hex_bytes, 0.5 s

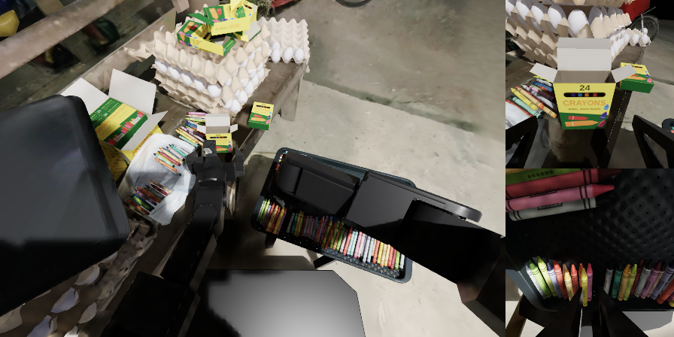R 108 625 241, -1 98 -21, 92 -8 -39, 16. L -92 524 365, -1 23 97, 100 -2 1, 99. Base. Camera 596, 1 86 50, 100 -1 0

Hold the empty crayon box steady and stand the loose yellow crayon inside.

7E17D98338007E9805D407D97E08258047EF80B02A800800800
